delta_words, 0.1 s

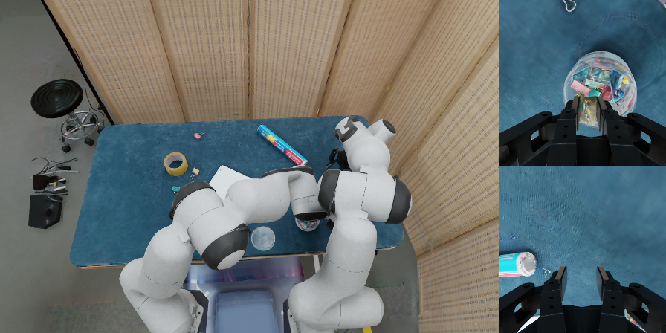R 376 1158 654, -41 91 -4, 46 17 -87, 34. L 272 1148 455, -2 98 22, -70 14 -70, 18. Camera 1252, 1 87 50, 100 -1 0

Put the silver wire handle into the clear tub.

R right 0 tipaway 0 open 1 L left 10 up 12 near 8 tipnear 2 close 18
